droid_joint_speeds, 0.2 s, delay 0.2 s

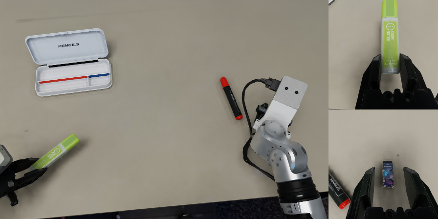R joints -30 -39 6 8 69 39 -52, 377 -298 50, 70 -41 -59, -49 -87 1, 39. L joints 6 76 1 4 -48 9 -54, 258 244 65, 53 -62 -57, -75 -66 2, 24. Camera 89 -20 665, 44 -2 -90, -4 -100 0

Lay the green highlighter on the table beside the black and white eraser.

[0.00, 0.00, -0.01, -0.02, 0.01, 0.01, -0.01, 0.53, 0.00, 0.00, 0.00, 0.00, 0.00, 0.00, 0.00, 1.00]
